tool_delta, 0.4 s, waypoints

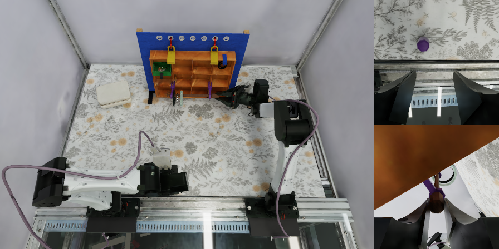R 147 869 649, -85 25 47, -1 87 -49, 21. L -76 894 243, 7 89 45, 100 -9 2, 57. Camera 981, 0 87 50, 100 0 0

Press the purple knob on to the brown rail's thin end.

R500500500500500500488 L501478512509506507499
